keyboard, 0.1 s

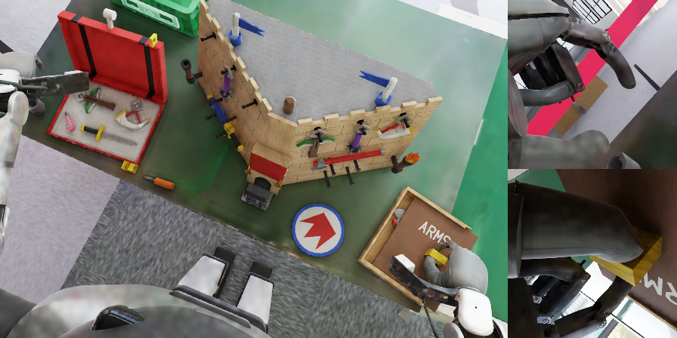R 424 931 21, 0 100 1, 57 0 82, 17, tips 97 102 120, 79 144 118, 44 105 59, 26 112 67, 5 111 69. L -516 857 433, -26 97 -3, 17 2 -99, 45, tips 47 -94 137, 37 -171 131, 12 -108 69, -7 -113 76, -29 -111 74. Camera 974, 0 97 24, 100 0 0

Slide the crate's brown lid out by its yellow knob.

R> d12 s9 x17 L> a10 f13 s8 k1 q1 j1 z5
